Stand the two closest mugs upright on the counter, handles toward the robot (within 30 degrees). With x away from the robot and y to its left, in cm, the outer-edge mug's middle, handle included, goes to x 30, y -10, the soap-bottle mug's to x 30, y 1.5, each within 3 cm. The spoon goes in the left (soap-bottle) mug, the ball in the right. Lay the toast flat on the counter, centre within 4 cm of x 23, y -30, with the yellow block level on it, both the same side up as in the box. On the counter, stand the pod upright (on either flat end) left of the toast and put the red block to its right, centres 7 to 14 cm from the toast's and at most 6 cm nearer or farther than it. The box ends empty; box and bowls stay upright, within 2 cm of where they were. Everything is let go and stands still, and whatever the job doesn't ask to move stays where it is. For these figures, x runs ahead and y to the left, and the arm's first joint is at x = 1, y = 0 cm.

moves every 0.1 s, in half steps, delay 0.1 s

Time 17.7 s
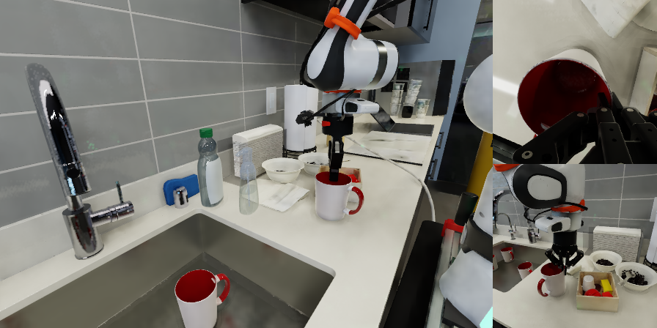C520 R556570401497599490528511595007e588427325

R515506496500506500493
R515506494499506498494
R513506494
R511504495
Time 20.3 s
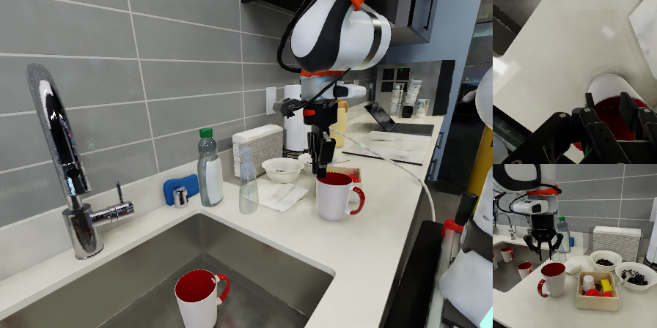C520 R540561385502600492496508600033e591427309

R409522450497458505500
R404522452497458505500
R400522453495456504500
R401518457495460504500
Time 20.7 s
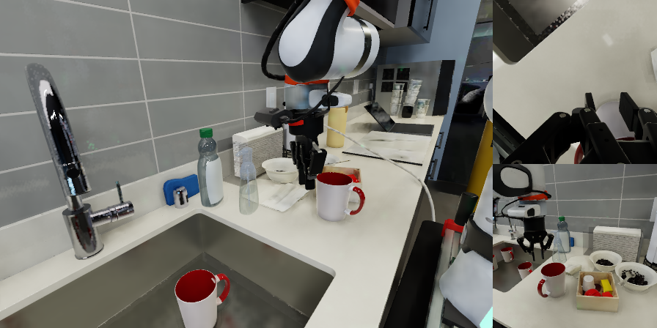C520 R530564377504600493477508597033e589427311

R393518459495458504500
R389520460495456504500
R395520465495458504500
R391522466494456502500
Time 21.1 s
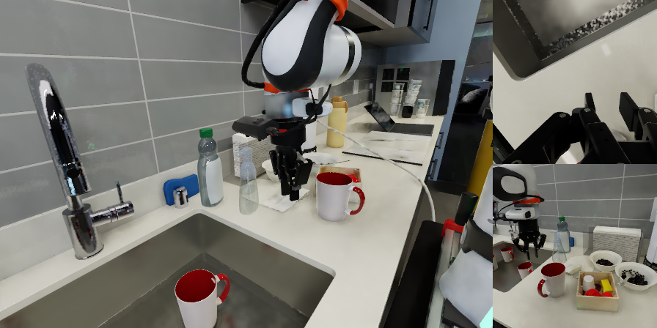C520 R519567371504600493460508591033e585427316

R389522466494454502500
R392522470494456502500
R388522469494456502500
R383524468494454502500
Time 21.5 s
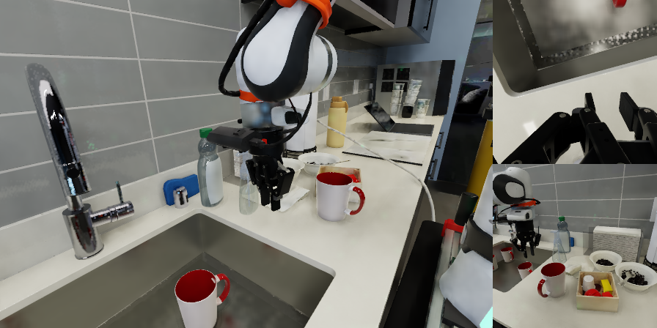C520 R508570367506600494443508582033e579428324

R388522471494458502500
R383524468494456500500
R381526469494456500500
R390526470493460498500
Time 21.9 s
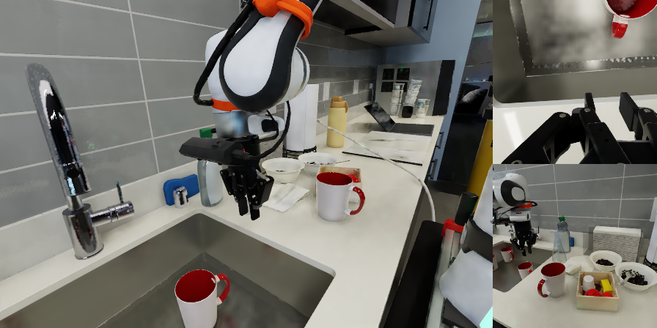C520 R496573363507600496428508569033e572430333

R390528468493460496500
R390528468492458494500
R403524473494462493500
R399524474494462493500
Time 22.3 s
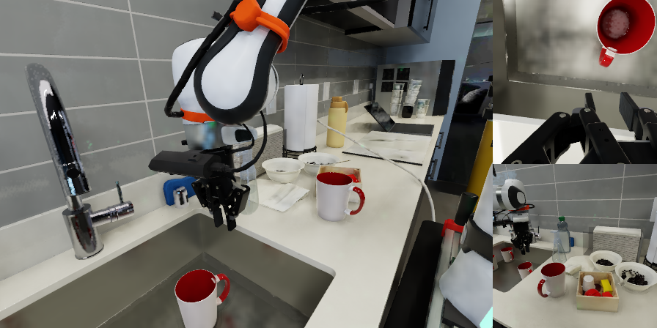C520 R483577359508600496416509554033e564435341

R396526477495460495500
R397526481495460495500
R400542484495464497500
R406558489498468499500
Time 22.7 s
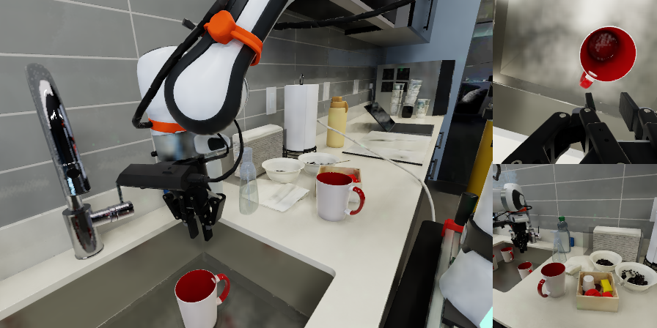C520 R471580355509600497408509539033e556441347

R413566493498470501500
R424562494498474501500
R441560498498482499500
R457556502498488499500
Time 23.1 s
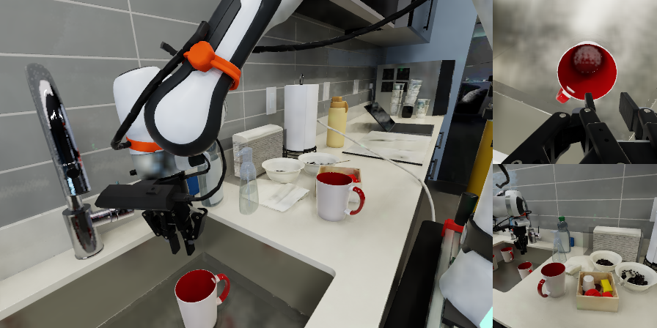C520 R463588353509600497405509529033e549448351

R469550502499492498500
R474544503500492500500
R476538503500492500500
R478532502500494500500
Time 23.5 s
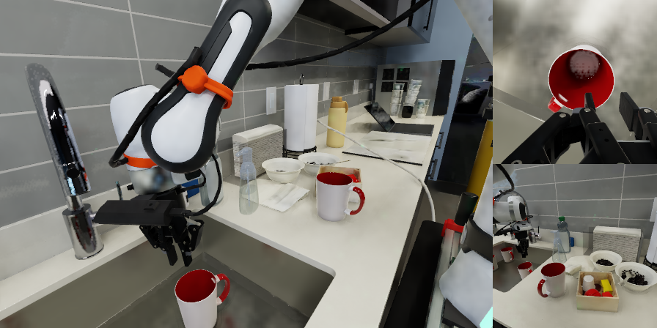C520 R462594353510599496404511527033e545452354

R478528502502494499500
R478528502502494499500
R478528502502494499500
R478524502
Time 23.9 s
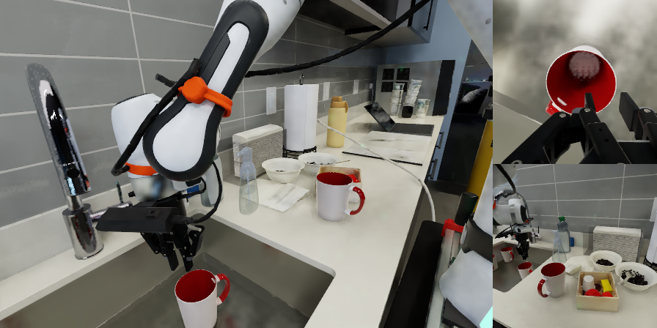C520 R462597353511599496404511526033e543454354

R478520502
R478514504
R478510504
R478508504
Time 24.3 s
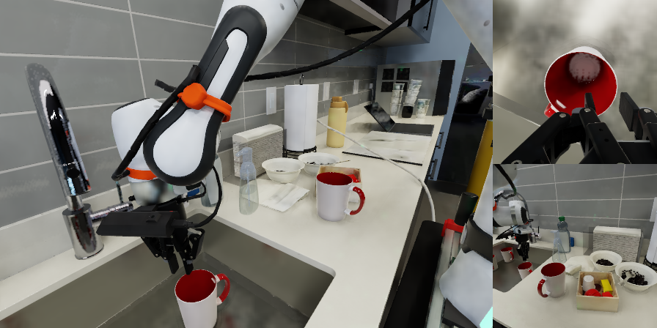C520 R462598353511599496404512526033e542455354

R480508501
R482508501
R487508499
R494506502
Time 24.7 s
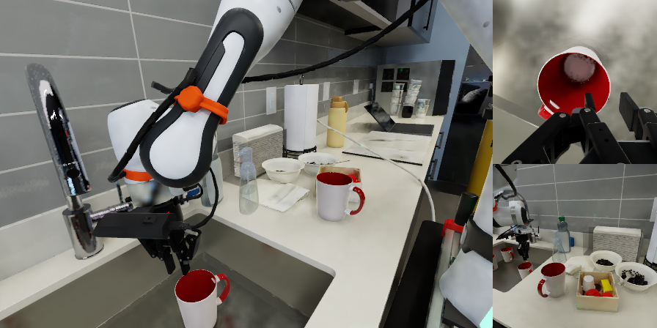C520 R459599353510599497404511525033e541456354

hold
R503498503
R504496501
R504496499
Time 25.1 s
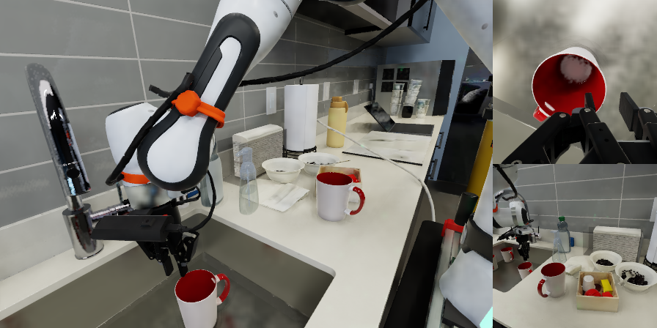C520 R459600354510599497404511525033e540457354

R506496498
R506496498
R506496498
R506496498
R506496498
R506496498
R504496499
R504496499
R502496499
R502496499
R502496499
R501496498
R503498497
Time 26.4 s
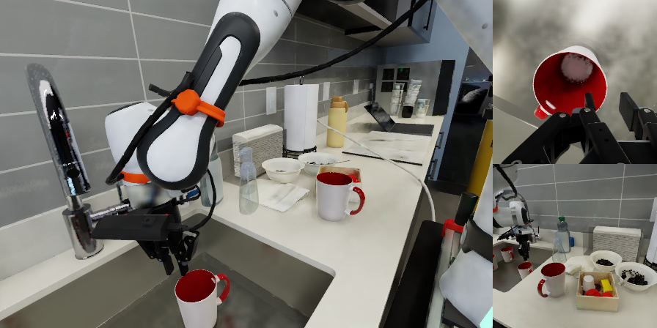C520 R459599354511599498404511524033e540457354

R503498497
R503500497
hold
hold
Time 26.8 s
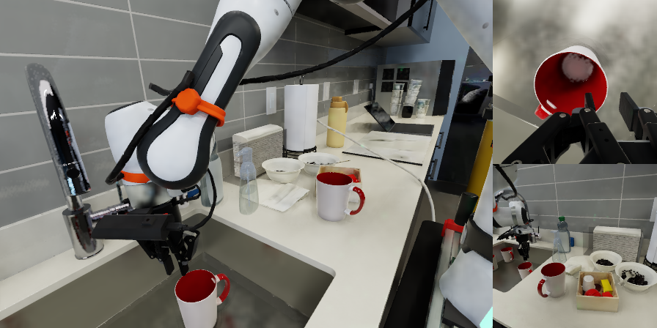C520 R459599354511599498404511524033e540457354

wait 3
R498520499
R495536497499500502500
R493546496
R489554499
R488556501
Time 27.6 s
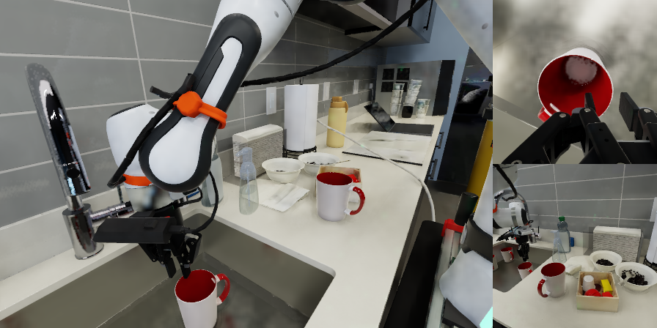C520 R461602353512599497404512524033e540458355

R487552504
R485548506
R481544507
R481542507
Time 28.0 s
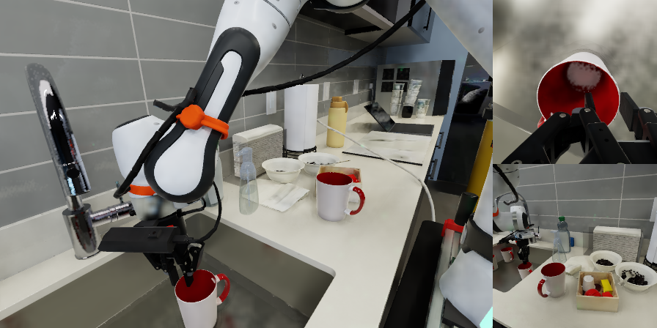C520 R462606352512599495404513524033e538460356

R479542508
R480540510
R478534510
R478530510
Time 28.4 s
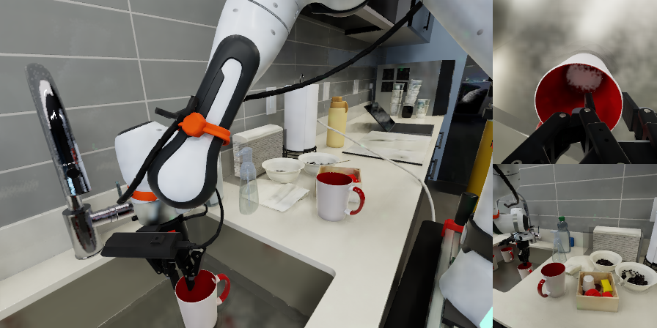C520 R462608352512599495404513524033e538461356

R477526508
R477524508505500503500
R477524508505500503500
R477522508505500503500
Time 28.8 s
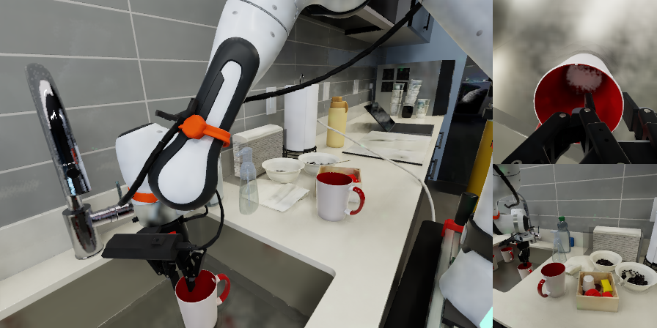C520 R462609352512599496404512524033e537462356

R479522508
R485516504
R492510502
R496502501
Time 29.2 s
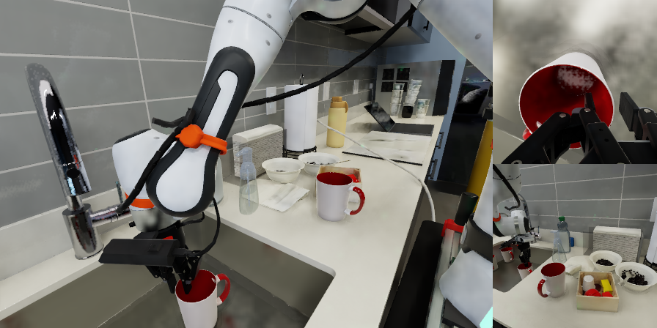C520 R459612353511599497403511524033e535464356

hold
R502494501
R504494499
R504494499
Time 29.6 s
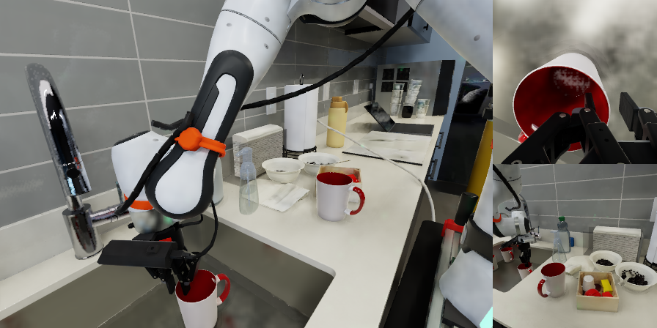C520 R459612353510599497404511524033e535465356

R504496499
R504496499
R504496499
R504496499
R504496499
R504496499
R504496499
R506496498
R506496498
R506498498
R504498499
hold
R502500499500500500468
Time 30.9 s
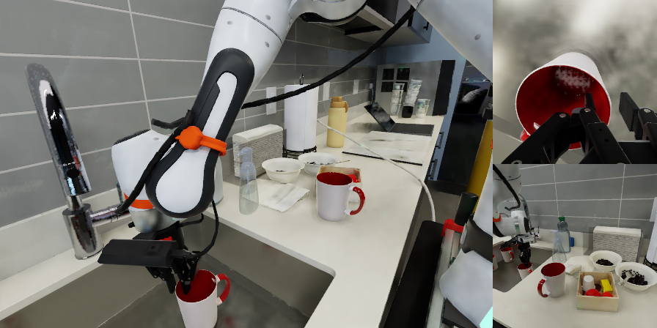C520 R459612353511599498404511524033e535464356

R502500499500502500468
R502498499500502500471
R500498500500500500481
R504464501499500498491
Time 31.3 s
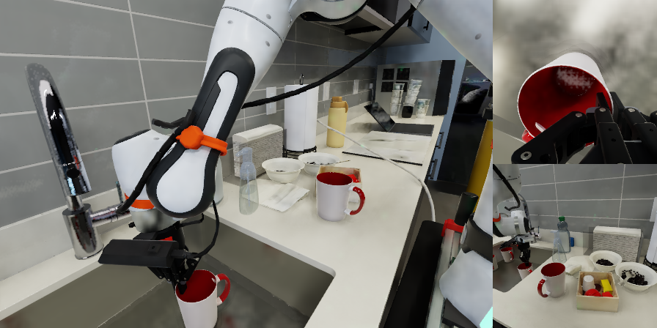C520 R459612353511599498404511524007e535463355

R511430501499500496494
R509384502499500496494
R508344498499500496494
R510322497
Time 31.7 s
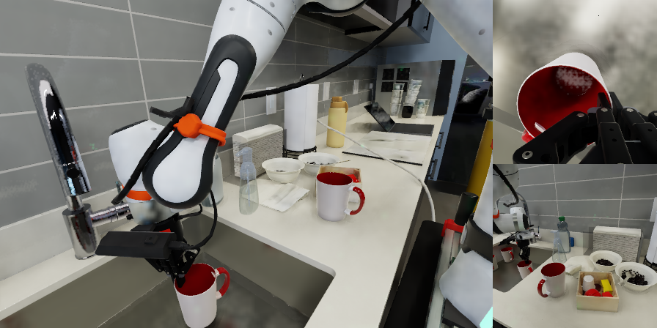C520 R459602354511599498404511526007e539458353

R514314498
R534324518
R551338536496496499494
R567366556496496501494
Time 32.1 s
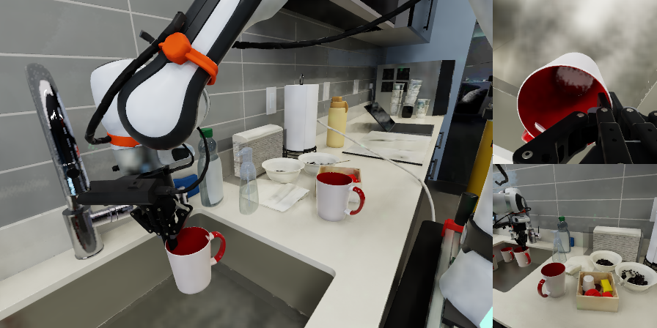C520 R460577355511599499404511527007e550446347

R576390570494496502494
R559428550496494501494
R538458525494494500494
R516478500494494500494
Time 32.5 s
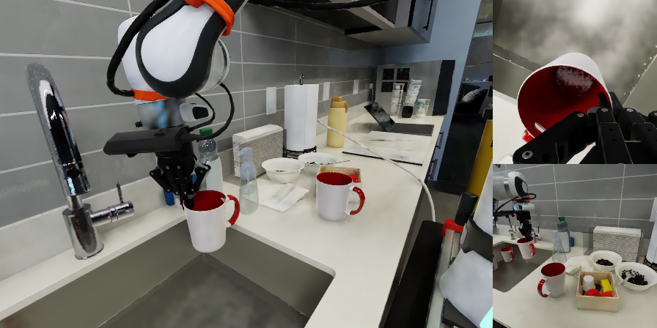C520 R468565366510600500404509527007e559438343

R505488486494494500494
R499488488494494500494
R495486491494496500494
R497486497494496500494
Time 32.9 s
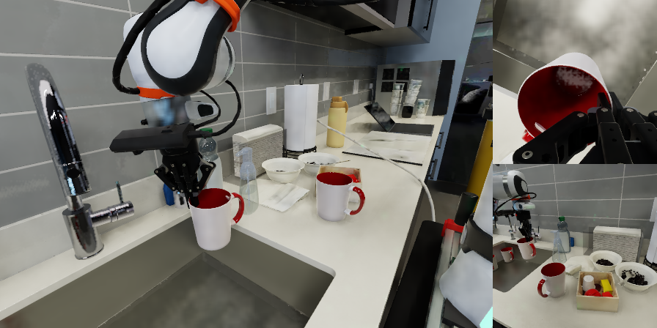C520 R469565364510599499404510526007e561437342

R496486501
R495490505
R495494504
R494498502
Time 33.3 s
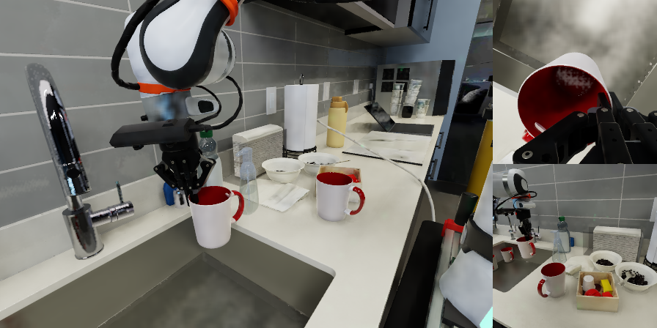C520 R469563364510599497404511524007e561436342

R496502499
R498504499
R498504499
R498504499
R498504499
R498504499
R498504499
R498504499
R498502499
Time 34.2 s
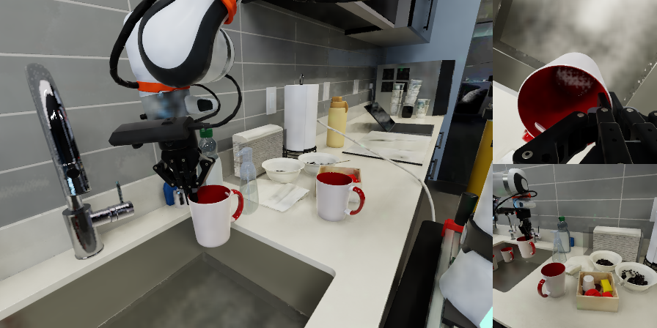C520 R469563364511599497404511524007e561437342

hold
hold
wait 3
R526500497503512503494
R554498491504524505494
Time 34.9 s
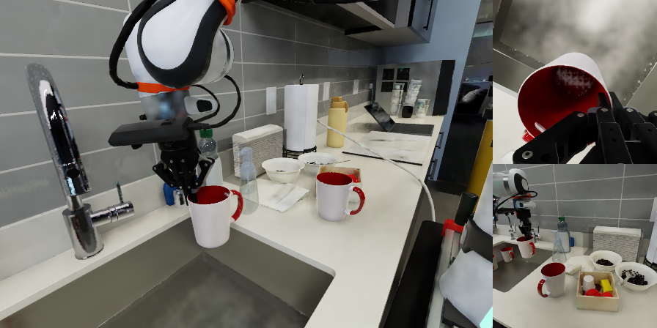C520 R469563364510599496404511525007e562436342

R582498490504532505494
R606496492505536505494
R619492496507536504494
R596490501509528504494
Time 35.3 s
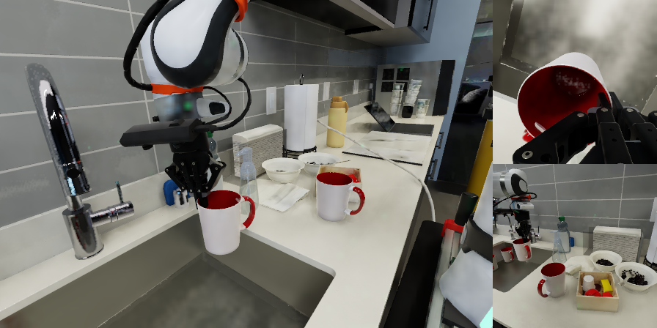C520 R479564361510599492408512538007e566433338

R598490502511528503494
R599492499511532503494
R610494499509536504494
R588494505509528504494
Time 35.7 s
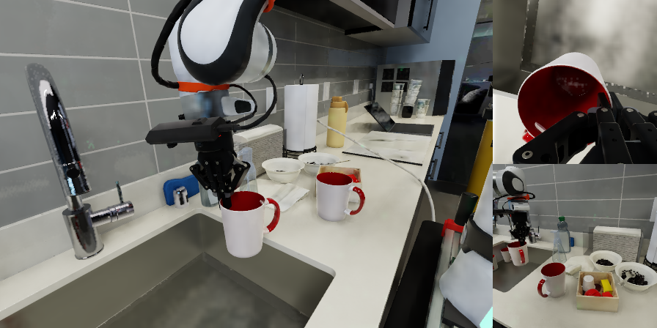C520 R490564358510599490414514550007e573430330

R593492505511528503494
R596492502512530505494
R606494500512534505494
R586494505512526505494
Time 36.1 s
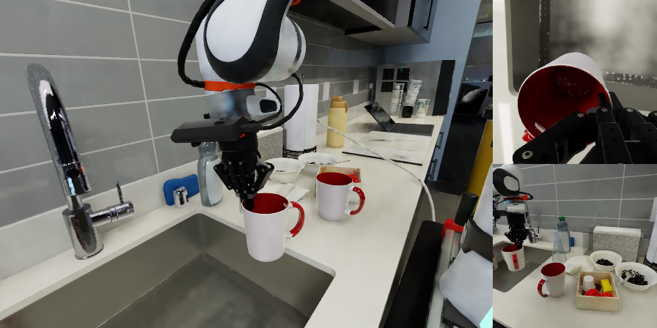C520 R502564356509599489422514560007e580428322

R591494506511528503494
R595494505511532503494
R604494502509536504494
R613496504509540502494
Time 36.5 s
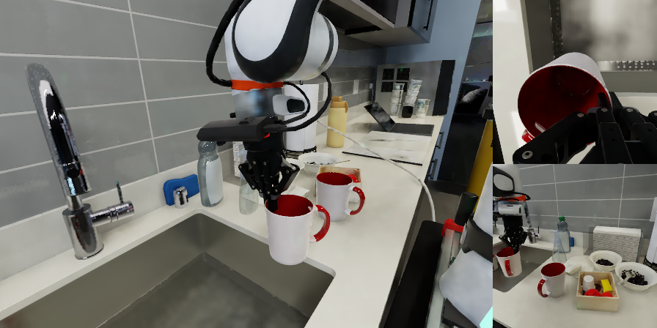C520 R513564355509599488430514570007e588427313

R617494503508542500494
R609492503508538500494
R603492513508542500494
R598490525508548500494
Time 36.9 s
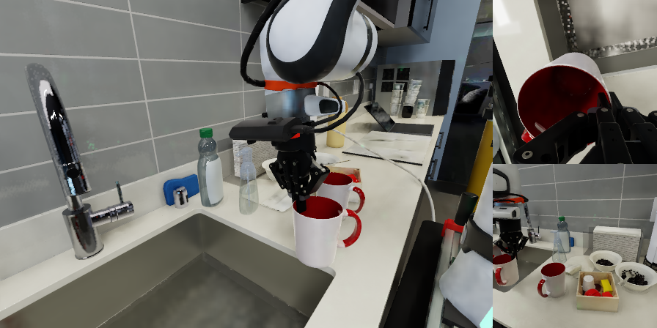C520 R527564355508599487444515582007e595428305

R576490556509552502494
R553490581509552504494
R533490576509542504494
R513496584507538504494
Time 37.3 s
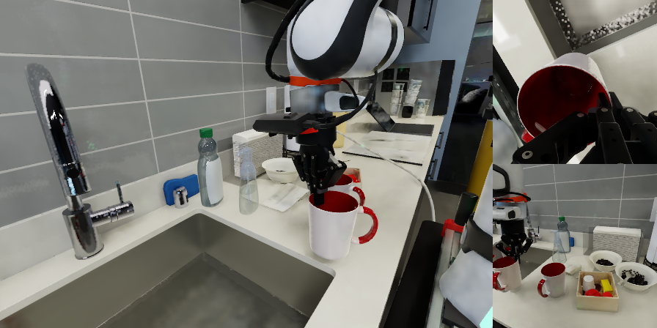C520 R535563362504599488464513592007e598429300

R495498586507534502494
R485500589507532502494
R484504585504528499494
R492520569503522497494
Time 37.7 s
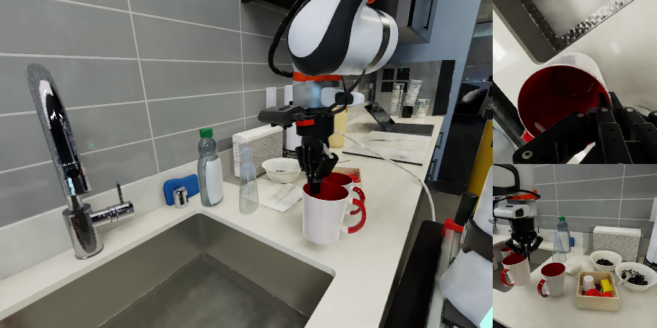C520 R533562371500599489478510597007e595428304

R498530552503516497494
R503536541503512497494
R505534532503510497494
R506530529503508497494
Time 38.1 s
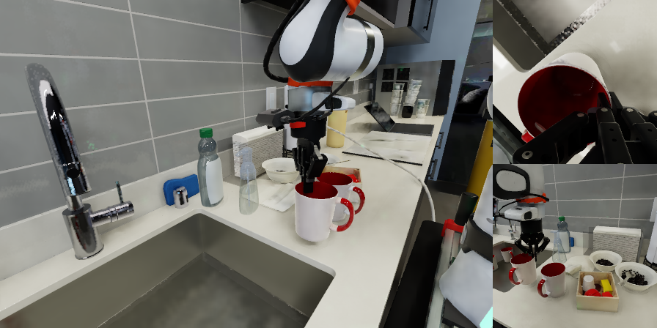C520 R532566375500599488484512598007e590427311

R506526529505508496494
R506524529505506496494
R506522529505506496494
R507518527505506496494
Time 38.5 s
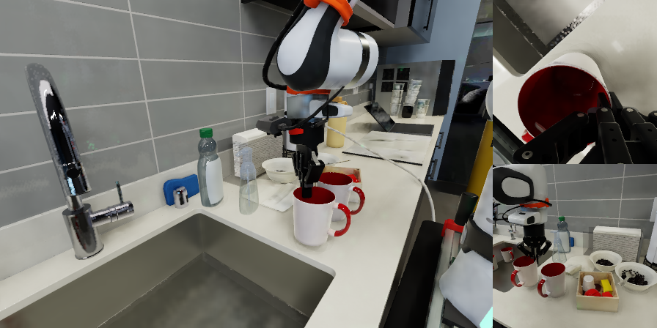C520 R532569376500599487486513598007e588427316

R507514525505504496494
R508508523507504496494
R508506523507502496494
R508504521508502498494
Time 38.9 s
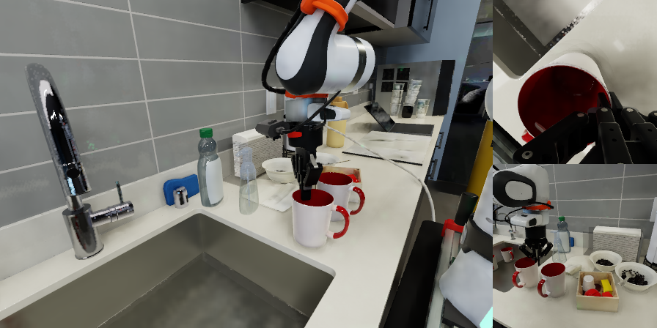C520 R532570377500599486487513598007e587427318

R510502520508502498494
R509502516506502498494
R507502510
R505502503
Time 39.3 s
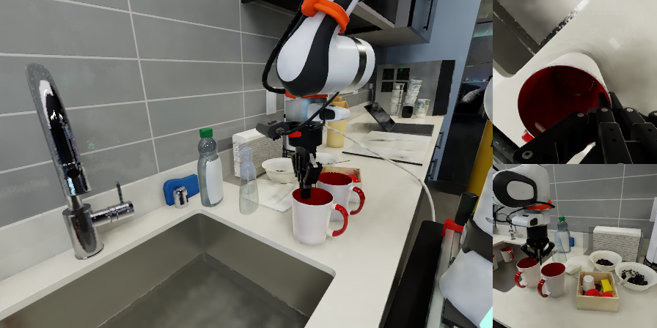C520 R532570380501599489488511599007e587427318

hold
hold
hold
hold
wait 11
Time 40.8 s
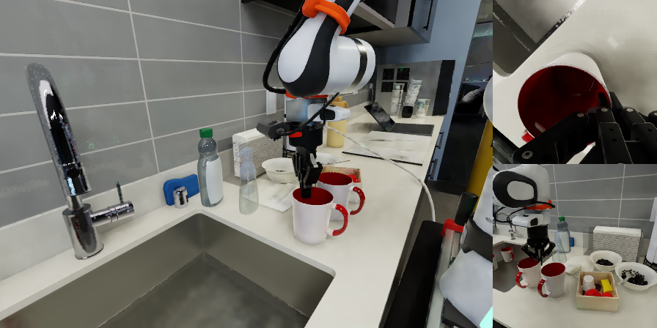C520 R533570380501599490488510599007e587427318

hold
hold
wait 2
R499502498498500501540
R501500496498500499540
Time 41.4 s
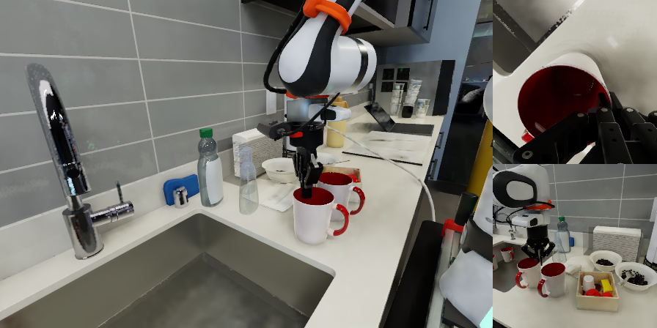C520 R533570380501599490488510599009e587427318

R505470495498500499540
R503438497496498499533
R519430524499494502524
R533430551500488506515
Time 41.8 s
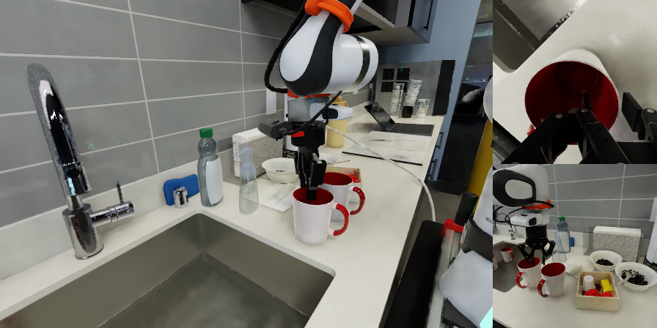C520 R534568379502599489488511599047e588427315

R541442567500484508506
R550458582502482508500
R550472590503480510500
R548478597503480510500
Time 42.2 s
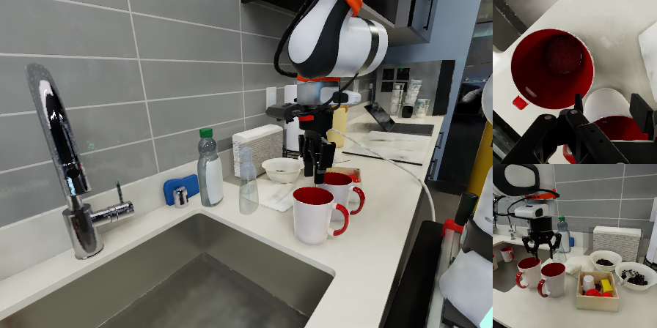C520 R540562388499600493481507598053e591427312

R535484582502482508500
R538490585502482508500
R543496588502480508500
R549498594500478508500
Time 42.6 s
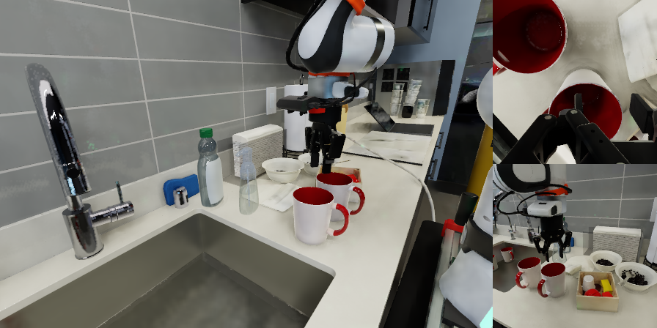C520 R546560397496600495473503596053e592427314

R557500600500478508500
R560500606500478508500
R560502604500478508500
R560510604498478509500
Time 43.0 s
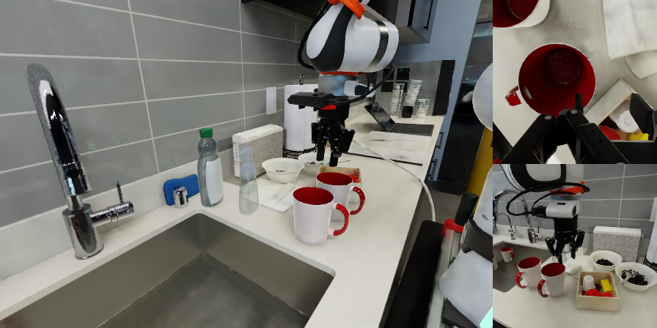C520 R554559408492600496464501593053e592426321

R556518599498478509500
R552522591498480507500
R540522576497486505500
R526530557497490505500
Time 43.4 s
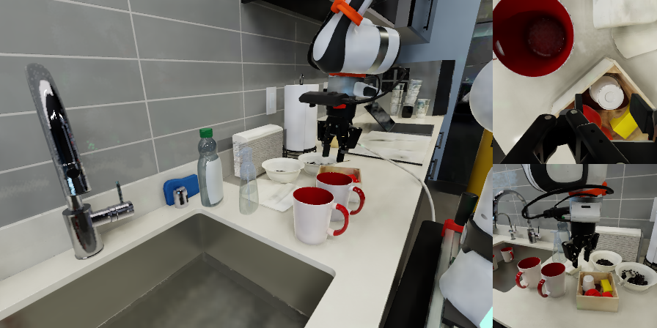C520 R561561418489599495456499590053e591427329

R516534541499494502500
R510536530499494502500
R509534525
R508528523
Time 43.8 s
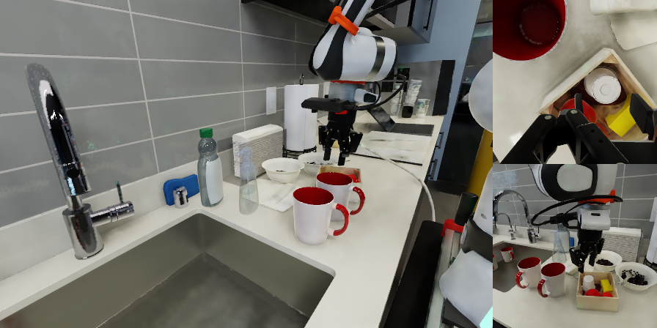C520 R563566420490599495454500589053e590428335

R506526523
R506524521
R506522521
R505522519497498505500
